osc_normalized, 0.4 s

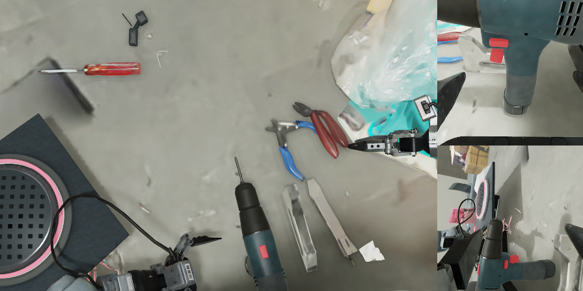R 323 -234 252, 31 88 -36, 20 -43 -88, 83. L 184 42 170, -1 -92 -38, -100 -1 6, 101. Camera 141 76 1336, 22 -7 -97, -28 -96 0

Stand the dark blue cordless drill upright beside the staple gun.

[0.000, 0.000, 0.000, 0.000, 0.000, 0.000, -0.65, 0.012, 0.126, 0.308, 0.055, 0.002, 0.007, -1.00]
